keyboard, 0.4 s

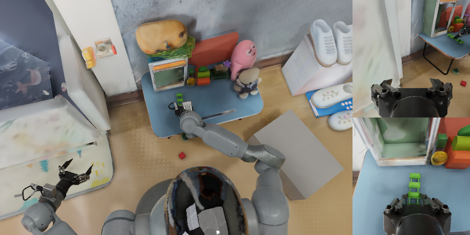R 10 1260 521, -14 79 60, 98 2 20, 31. L -437 1155 203, 23 60 77, 96 0 -28, 97. Camera 1545, -1 94 34, 100 1 0

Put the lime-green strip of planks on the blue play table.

R> a2 f7 w1 q1 z26
